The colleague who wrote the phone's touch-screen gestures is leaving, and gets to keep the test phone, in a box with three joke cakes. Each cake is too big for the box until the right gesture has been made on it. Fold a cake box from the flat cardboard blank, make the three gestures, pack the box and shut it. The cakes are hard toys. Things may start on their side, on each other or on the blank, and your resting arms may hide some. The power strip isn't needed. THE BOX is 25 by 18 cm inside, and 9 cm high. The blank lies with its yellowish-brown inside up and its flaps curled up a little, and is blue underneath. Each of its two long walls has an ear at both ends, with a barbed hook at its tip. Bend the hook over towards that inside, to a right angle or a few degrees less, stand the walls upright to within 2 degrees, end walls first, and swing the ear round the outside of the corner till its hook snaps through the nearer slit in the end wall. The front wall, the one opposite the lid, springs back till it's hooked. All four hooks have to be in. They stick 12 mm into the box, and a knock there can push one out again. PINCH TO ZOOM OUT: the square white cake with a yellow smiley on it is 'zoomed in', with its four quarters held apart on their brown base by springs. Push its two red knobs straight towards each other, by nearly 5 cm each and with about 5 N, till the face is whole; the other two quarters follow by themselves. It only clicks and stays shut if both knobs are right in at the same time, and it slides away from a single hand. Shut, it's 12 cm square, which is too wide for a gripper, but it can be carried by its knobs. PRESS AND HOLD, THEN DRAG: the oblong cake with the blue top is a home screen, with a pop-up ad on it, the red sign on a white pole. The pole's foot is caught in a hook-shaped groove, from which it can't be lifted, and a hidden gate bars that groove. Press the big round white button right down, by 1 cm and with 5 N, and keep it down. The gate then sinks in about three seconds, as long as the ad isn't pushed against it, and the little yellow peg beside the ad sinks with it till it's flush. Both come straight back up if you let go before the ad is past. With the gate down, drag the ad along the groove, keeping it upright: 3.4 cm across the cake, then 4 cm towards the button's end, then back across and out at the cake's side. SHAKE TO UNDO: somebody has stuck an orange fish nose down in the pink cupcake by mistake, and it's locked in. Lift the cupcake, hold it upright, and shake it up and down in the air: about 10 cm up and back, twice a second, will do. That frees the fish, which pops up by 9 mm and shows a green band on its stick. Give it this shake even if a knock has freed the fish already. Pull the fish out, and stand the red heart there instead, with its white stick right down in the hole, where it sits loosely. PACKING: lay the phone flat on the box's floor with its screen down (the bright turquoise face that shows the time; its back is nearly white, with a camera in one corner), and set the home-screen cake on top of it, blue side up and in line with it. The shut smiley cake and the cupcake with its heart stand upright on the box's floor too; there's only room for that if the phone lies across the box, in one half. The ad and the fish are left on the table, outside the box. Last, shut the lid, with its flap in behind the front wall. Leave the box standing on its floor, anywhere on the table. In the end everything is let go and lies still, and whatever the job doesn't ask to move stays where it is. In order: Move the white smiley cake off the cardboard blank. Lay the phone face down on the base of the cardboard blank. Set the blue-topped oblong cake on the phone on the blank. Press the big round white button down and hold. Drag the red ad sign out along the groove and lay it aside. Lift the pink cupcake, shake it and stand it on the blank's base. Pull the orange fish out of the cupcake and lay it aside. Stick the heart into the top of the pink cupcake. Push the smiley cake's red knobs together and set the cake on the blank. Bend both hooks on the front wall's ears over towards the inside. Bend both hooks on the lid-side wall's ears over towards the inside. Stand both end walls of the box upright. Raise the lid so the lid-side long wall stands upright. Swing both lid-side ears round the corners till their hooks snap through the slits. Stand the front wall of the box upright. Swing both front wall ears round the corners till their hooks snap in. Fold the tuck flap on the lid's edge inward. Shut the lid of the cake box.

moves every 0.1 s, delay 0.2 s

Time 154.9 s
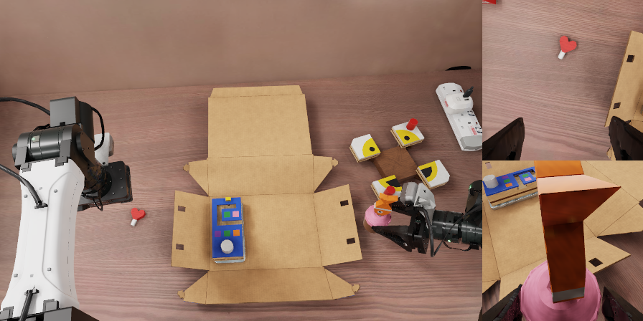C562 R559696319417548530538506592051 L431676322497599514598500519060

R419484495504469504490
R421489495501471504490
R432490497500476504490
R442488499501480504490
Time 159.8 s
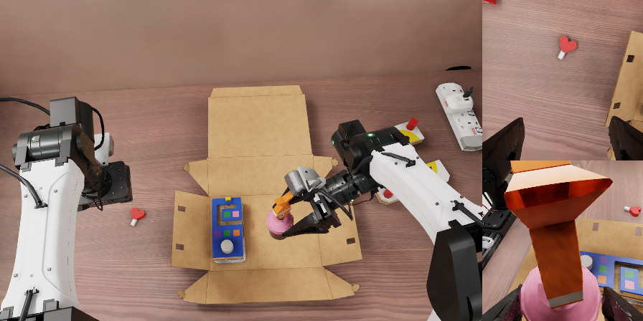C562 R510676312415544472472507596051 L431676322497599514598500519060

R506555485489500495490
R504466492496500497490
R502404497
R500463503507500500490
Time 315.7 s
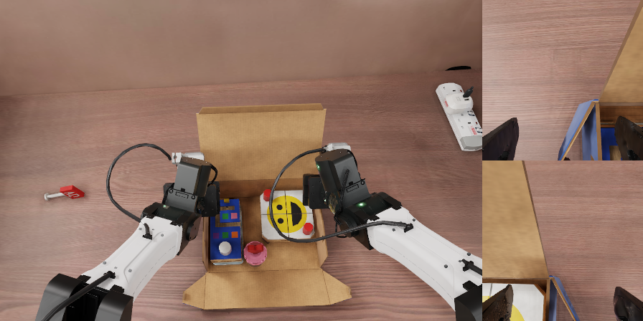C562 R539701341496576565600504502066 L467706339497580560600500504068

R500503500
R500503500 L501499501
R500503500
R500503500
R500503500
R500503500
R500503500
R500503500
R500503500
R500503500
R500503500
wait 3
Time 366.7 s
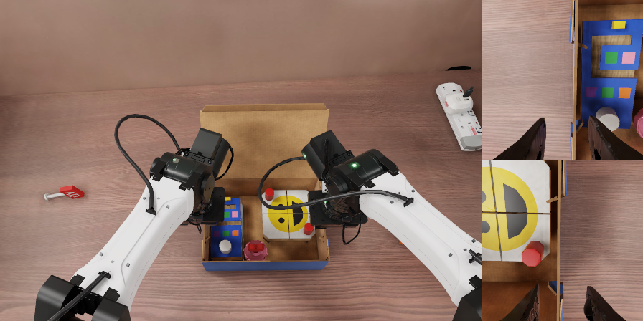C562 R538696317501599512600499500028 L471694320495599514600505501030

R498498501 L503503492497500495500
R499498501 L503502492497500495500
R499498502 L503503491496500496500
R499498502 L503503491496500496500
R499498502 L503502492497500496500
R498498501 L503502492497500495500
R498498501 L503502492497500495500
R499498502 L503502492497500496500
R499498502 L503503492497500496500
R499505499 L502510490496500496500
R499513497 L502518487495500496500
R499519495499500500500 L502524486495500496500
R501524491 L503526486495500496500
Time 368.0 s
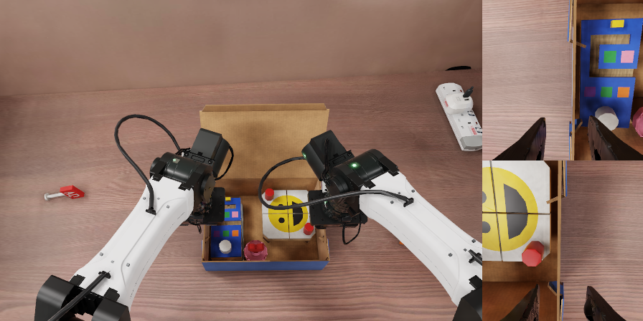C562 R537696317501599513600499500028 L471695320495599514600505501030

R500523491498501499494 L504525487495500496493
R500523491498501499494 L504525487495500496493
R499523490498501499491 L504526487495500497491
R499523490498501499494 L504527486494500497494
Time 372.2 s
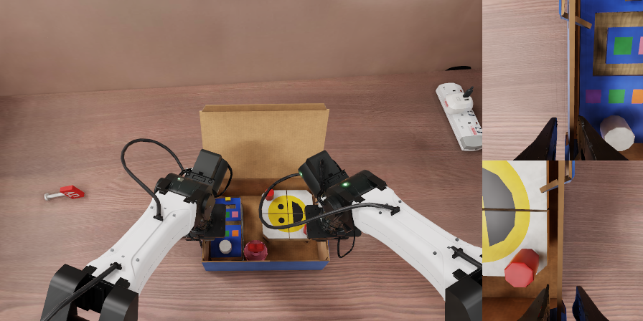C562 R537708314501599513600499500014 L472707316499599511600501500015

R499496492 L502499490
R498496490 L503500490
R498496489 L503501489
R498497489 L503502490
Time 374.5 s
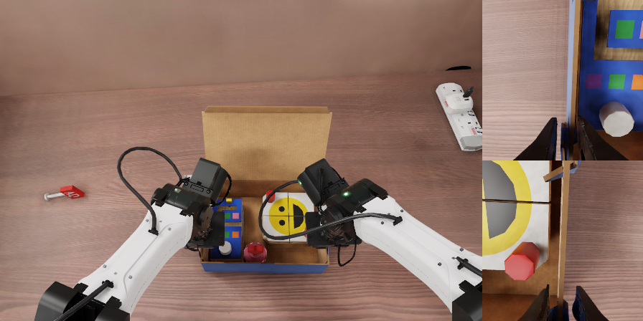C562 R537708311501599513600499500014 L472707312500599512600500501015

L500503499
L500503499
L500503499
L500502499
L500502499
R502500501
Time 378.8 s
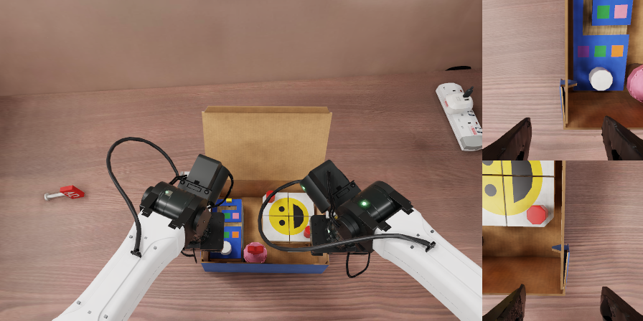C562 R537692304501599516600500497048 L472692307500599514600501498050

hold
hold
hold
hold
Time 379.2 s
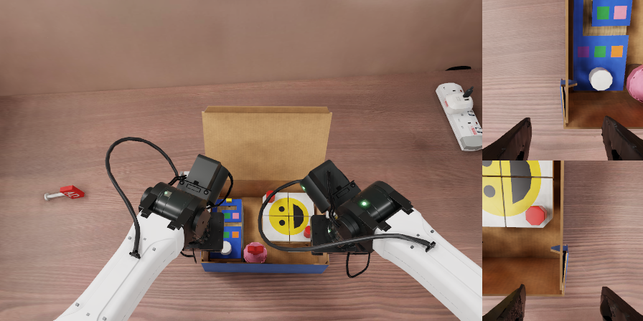C562 R537692304501599517600500497048 L472692307500599515600501498050

L501494507501495496500
L503488513502491493500
L506478523503482486500
L509469534505475481500
L513464541506470476500
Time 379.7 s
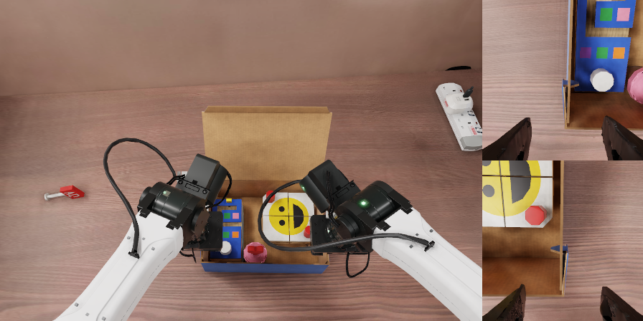C562 R537692304501599516600499497048 L472691307500599516600499503050

L515465542505468474500
L516465543505467472505
L516463544505466471505
L516461544505465470500
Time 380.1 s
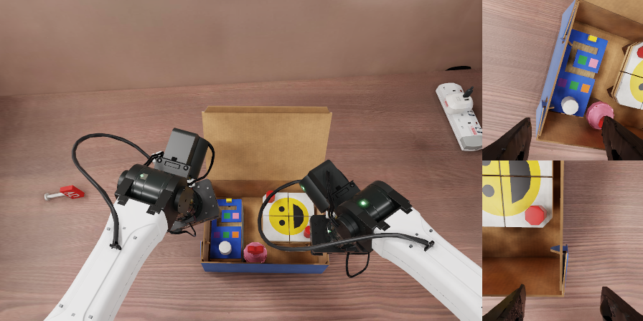C562 R537692304501599516600499497048 L473680318514595526593478531051

L515461544504465470500
L514461542504465471500
L512462542504465471500
L511462541504465472500
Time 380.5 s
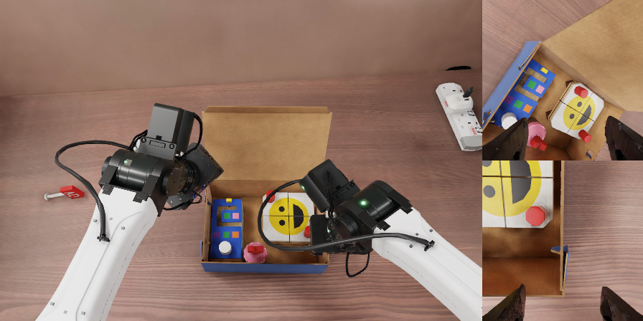C562 R537692304501599516600499497048 L475668331526587542567452556055

L510463540503466472500
L509469535503470476505
L508474530502474479505
L506481524501480484500
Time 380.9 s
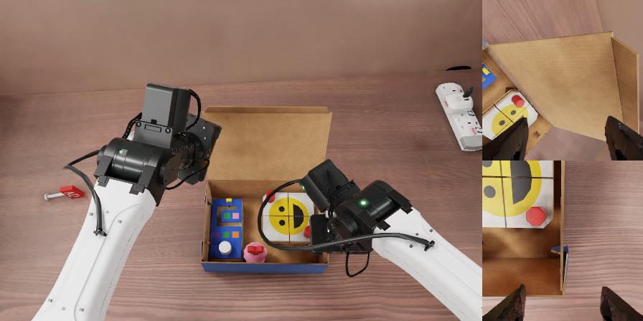C562 R537692304501599517600499497048 L478656342531575558530434569056

L507484520502486488500
L506489515502492493500
L506493512502496496500
L506495510502498498500
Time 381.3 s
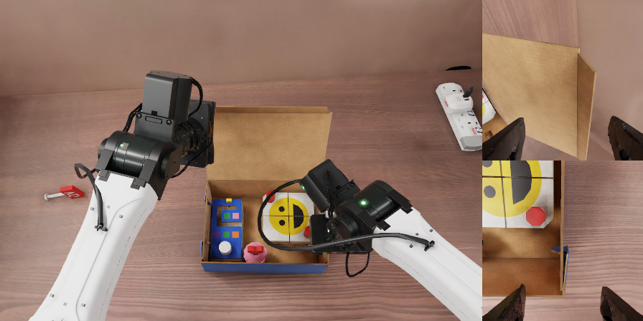C562 R537692304501599517600499497049 L478651346529570565506431572059

L506495510
L506496510
L506495510
L506496510
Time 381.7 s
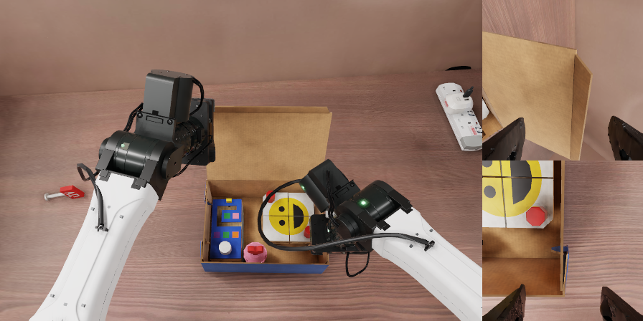C562 R537692304501599517600499497049 L478650347527569567501430572059

L507495510
L507495509
L507495509
L507495510
L506495510
L506495510
L510505517501501499500
L514515525500501499500
L516520528
L517519526
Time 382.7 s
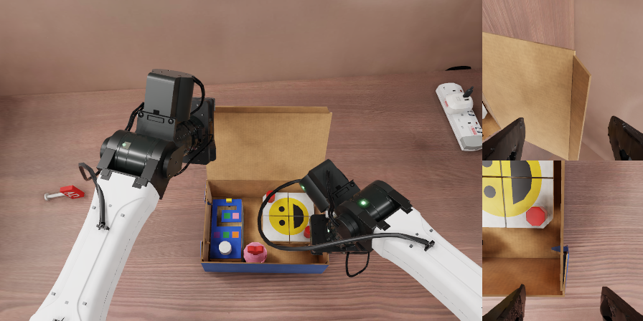C562 R537692304501599517600499497049 L478651349527569567501430572059

L515513522
L513510520
L511509518
L511508517
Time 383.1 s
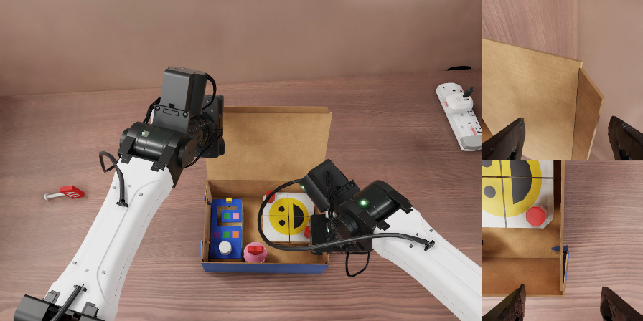C562 R537692304501599517600499497049 L481658355528570566501431573059

L508501513
L505495509
L504492508503501499500
L504493507
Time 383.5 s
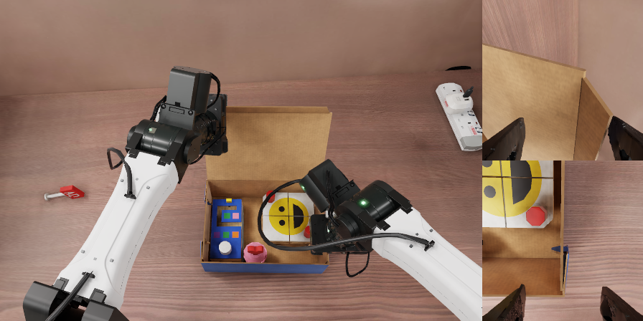C562 R537692304501599517600499497049 L482660357528570566501432573059

L504496507
L504496507
L504496507
L504496507
L504496507
L504497506
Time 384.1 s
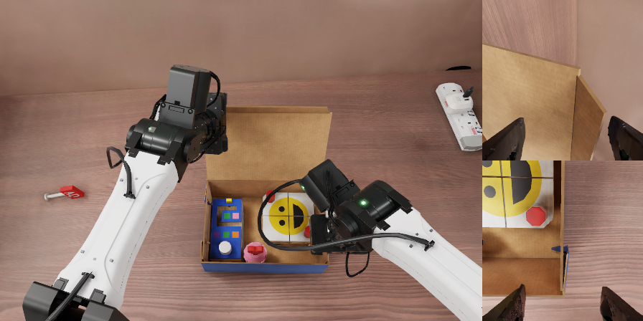C562 R537692304501599517600499497049 L482660357528570566501431573059

L503498505
L503499503
L503499503
L503499503
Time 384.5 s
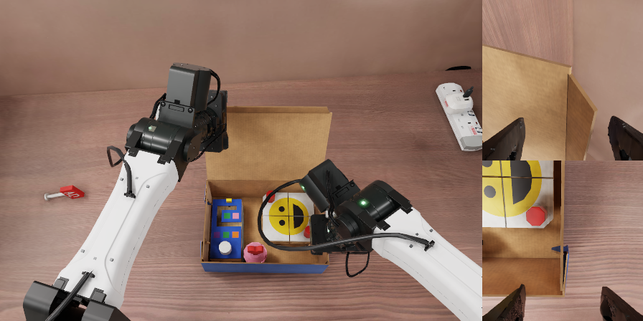C562 R537692304501599516600499497049 L482659358528569567500430571059

L503500503
L503500503
L503500503
L503500503
L503501502
L503501502
L502501502
L502501502
L502500502
L502500502
L502500502
L502500501
L502500501
L502501501
L502500501
L502501501500501500460
L502501501500501500460
L502500501500501500462
L502503500499501501480
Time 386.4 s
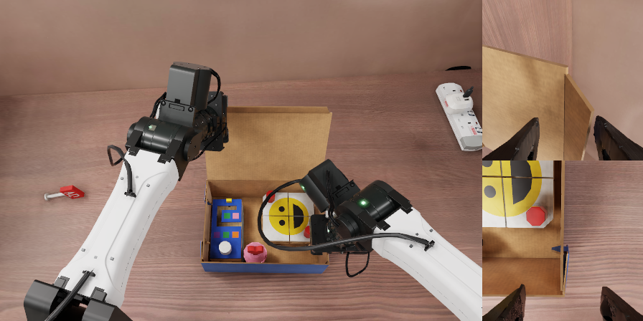C562 R537692304501599516600499497049 L483658359528568568500430571030

L502506499498501501494
L502504500
L502503500
L502504500
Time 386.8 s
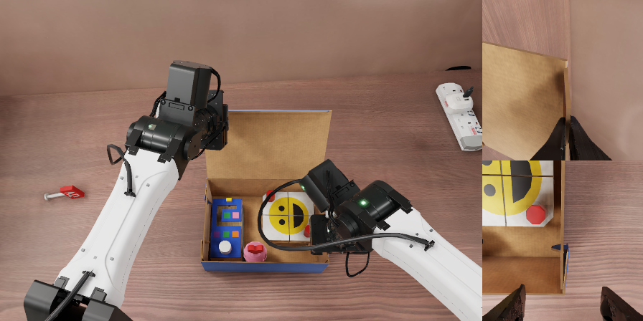C562 R537692304501599516600499497049 L483658359528568568501429571003

L501501496504501500498
L500498493510501501498
L501499488517501501498
L503498483522502501498
L503499483524502501498
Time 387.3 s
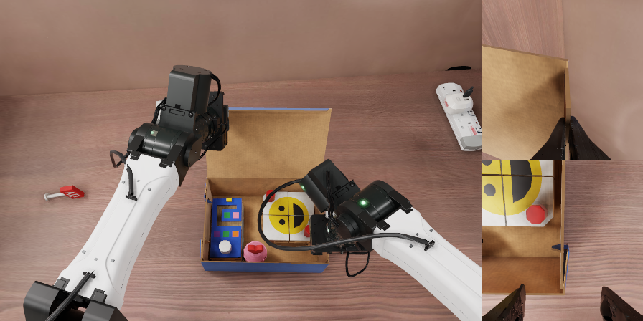C562 R537692304501599516600499497049 L483658360528565571500426567003

L502499484524501500499
L501499485524501500499
L501500486524501500499
L501502488522501500499
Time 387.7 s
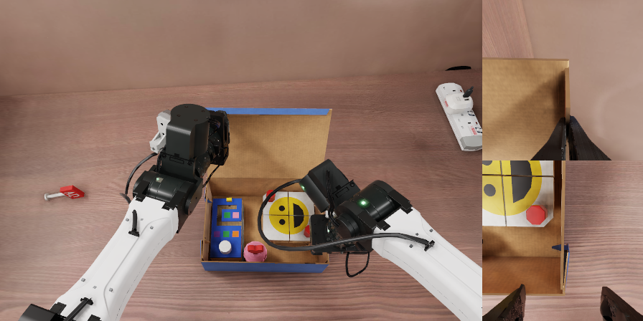C562 R537692304501599516600499497049 L483659358528538588500408540002

L500505490519501500499
L500503491514501500499
L500503495509501500499
L500503496504501501499
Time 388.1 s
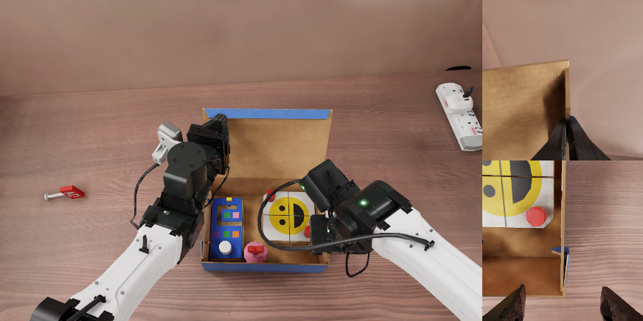C562 R537692304501599516600499497049 L483659356528513595499401513002

L500503497
L499502496
L499502496
L499502496
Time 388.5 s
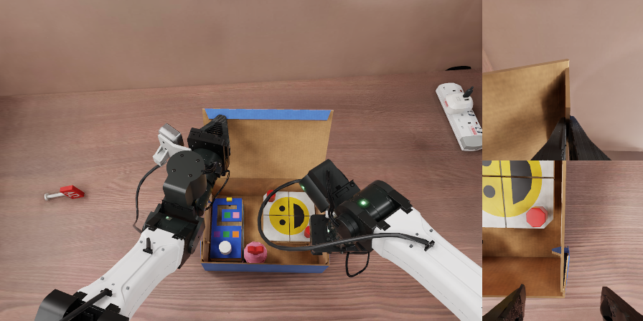C562 R537692304501599516600499497049 L483659356528508596499400508002

L500502496
L500502496
L500502497
L500502497
L500502497
L500502497
L500502497
L500502497
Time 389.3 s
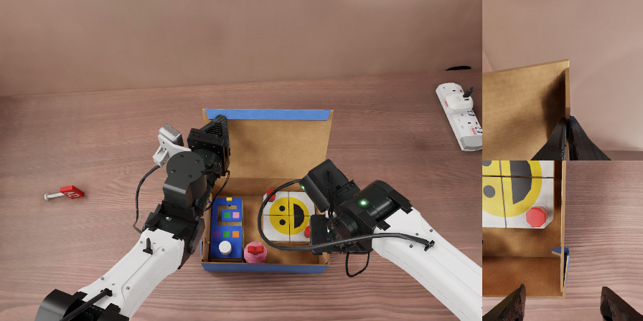C562 R537692304501599516600499497049 L483659356528507596499400508002

L500501498
L500500498
L500498498
L501498498
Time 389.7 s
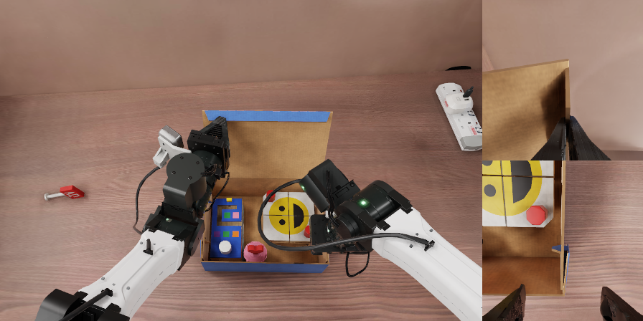C562 R537692304501599516600499497049 L483660356528508596500400508002

L501498498
L501498498501501500540
L501498498501501500540
L501499498500501500528
L500501498500500501505
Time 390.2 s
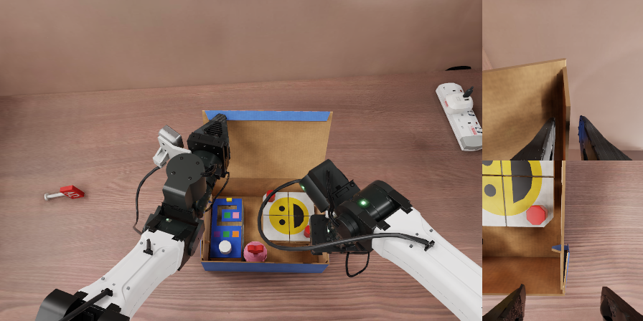C562 R537692304501599516600499497049 L483660356528507596499400508017

L500501498
hold
hold
hold
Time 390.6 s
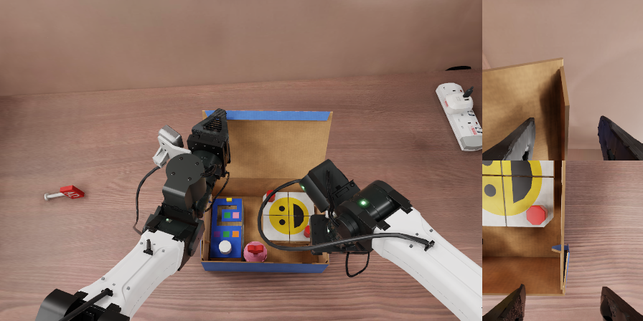C562 R537692304501599516600499497049 L483659356529506596499400507045

hold
hold
hold
hold
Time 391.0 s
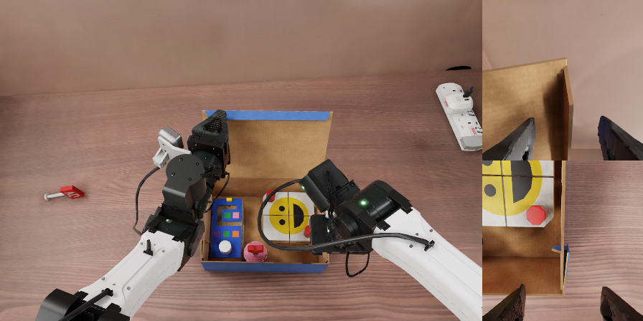C562 R537692304501599516600499497049 L483660355529507596500400507045

R499492503 L497499488499500500500
R498484506502500500500 L493499478
R496471512503499500500 L491498467498500500500
R496462515503498500500 L491497462
R496450520504498499500 L490493452497500503500
R496443523505497499500 L488488445496500506500
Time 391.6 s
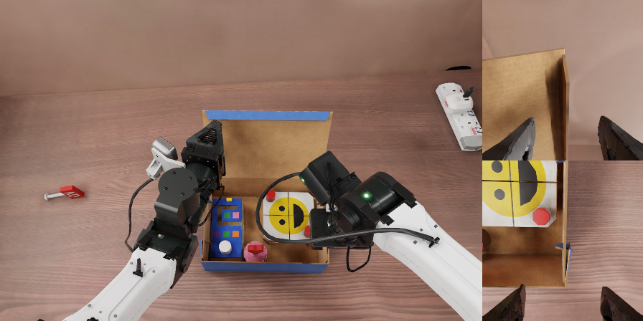C562 R536686305501599516600499497049 L481659347529508595500400508045

R495441531507497499494 L488475435496500510489
R495444538508498499494 L488465429496499514489
R493455551511497499488 L491472425493498520480
R491465559515495499491 L491471425492497523485
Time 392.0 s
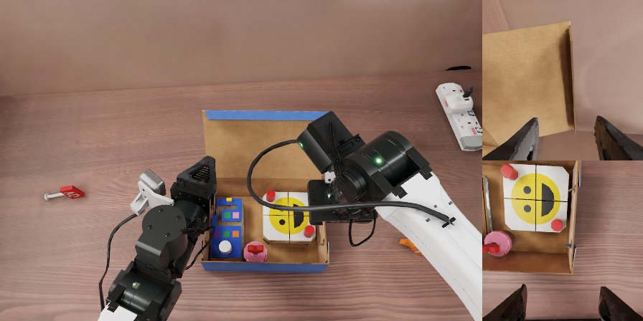C562 R532666311499598520600501500045 L478657325531521593510402519037

R489479565517493498486 L494490436490495527481
R488488568517492497490 L494508447488491529488
R488495570517492497487 L495539470494488521495
R489499570516492496491 L500560488500486510500
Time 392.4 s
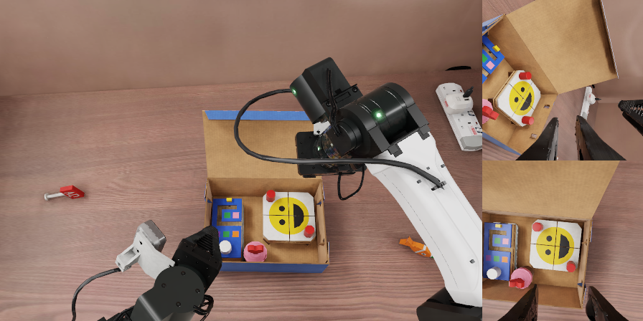C562 R526654330494594535600504505028 L480657295529548582544417533010

R490500567516492496488 L498576499502487504500
R489499566516492496492 L500582503501490503500
R490507558514493496493 L501580505500492503500
R491514553512494497500 L501580504498495505500
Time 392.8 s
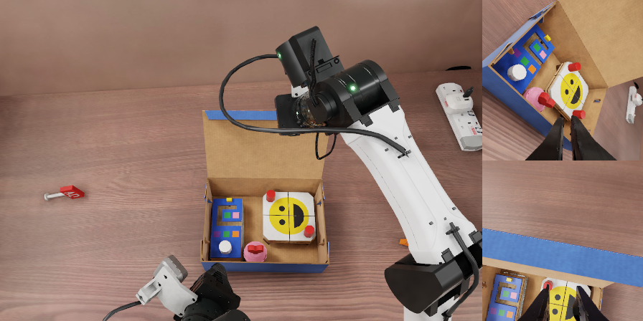C562 R519653350489586549599504513014 L482675288518556581554426540006

R495520540508496496500 L500569503498496506494
R498524531505497496500 L498560503498497507494
R501520520503498497494 L497542502498497506500
R503518514501499497494 L496528502499497504500
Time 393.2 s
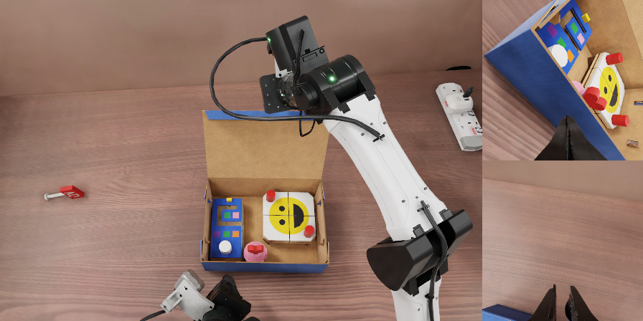C562 R512655369484577562598503522005 L486704290515557581553427542000

R505514509500499497500 L495515502499497502500
R506512507 L494509502500497502500
R507513505498500497500 L494505502500497502500
R507512504498501498500 L494505502500497502500
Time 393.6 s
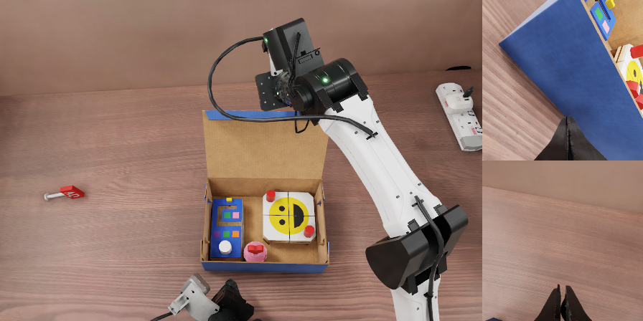C562 R510657372483574565597502524000 L487712290513558580555429543000

R506510504 L494504502500497502500
R506510504 L494504502500497502500
R506511504 L495504502500497502500
R506511504 L495504502500497502500
R506511504 L495504502500497502500
R506511504 L495504502500497502500
R506511504 L495504502500497502500
R506511504 L496502502500497501500
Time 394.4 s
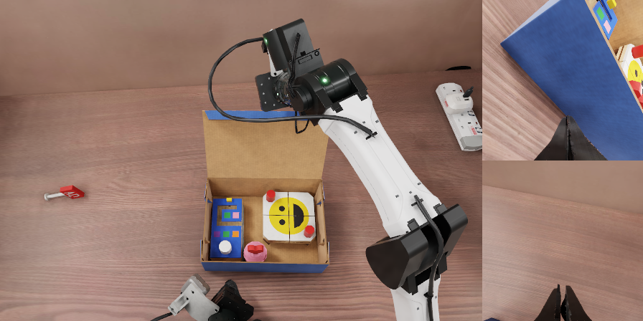C562 R510657372483574565597501524000 L487712290513558580556429543000

R506511504 L496501503
R506511504 L496501503
R506510504 L496501503
R504507503 L496501503
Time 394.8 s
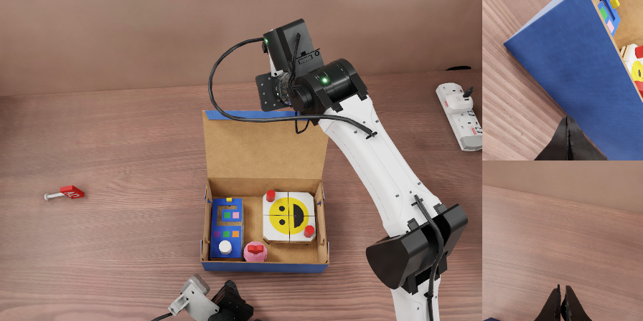C562 R511658373483575564597501524000 L486713290513559580556429543000

R502506502 L496501502
R501506502 L497500502
R501505502 L498500502
R501505502 L498499502
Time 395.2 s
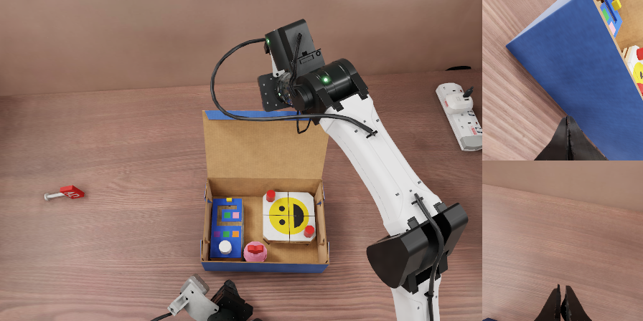C562 R512659373484575564597501523000 L486713290512559580556430544000

R501505502 L498499501
R501504502 L499499501
R501504502 L498499501
R501504502 L499499501
R501504502 L499499501
R501504502 L499499501
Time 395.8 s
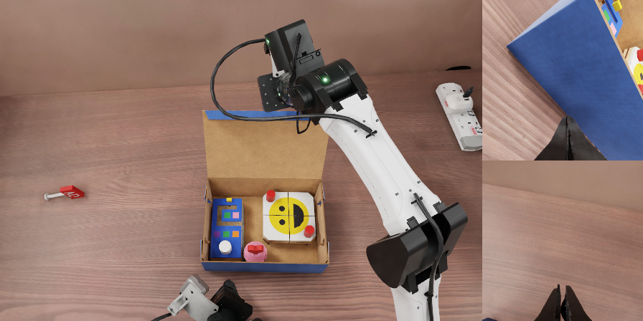C562 R512659373484575564597501523000 L486713290511559580556430544000

R502504502 L499499501
R501504502 L499499501
R501504502
R502504502
R501504502
R501504502 L501499501
R501504502 L501499501
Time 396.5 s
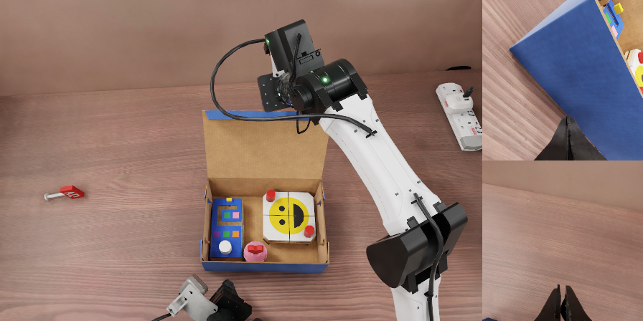C562 R512659373484575564597501523000 L485713290510559580556430544000

R502504502 L501499501
R500509497497500498500 L501500505
R499515493494500498500 L500502509499500501500
R496520489491500498500 L500504512498501502500
R493522488490500499500 L501506511498503503500
R492518490491500500500 L504504509498504502500
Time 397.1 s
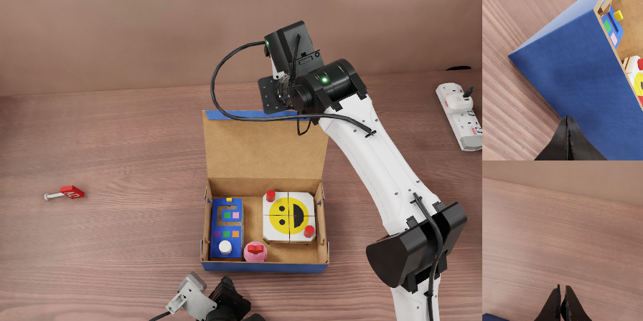C562 R512660372485577562597500523000 L484713291508558581554429545000

R490515489492500500500 L504503507498505502500
R491506477494499501500 L506499504499504500500
R492497465496499501500 L507496500500504499500
R492495452497499500500 L507496499500503498500
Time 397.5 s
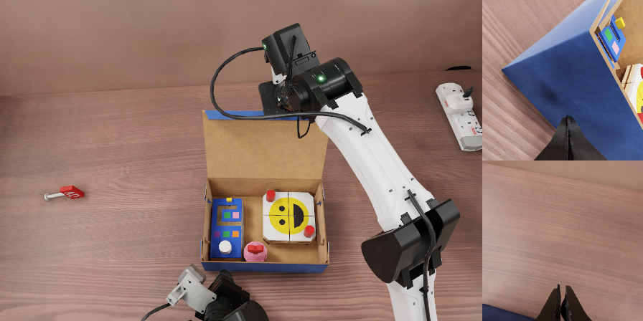C562 R513664370488581557598499522000 L484714296507559581555430546000

R492496446497499499500 L507496499500503498500
R494501446 L507496499500503498500
R495503447 L507496499500503498500
R495508446 L507496499500503498500
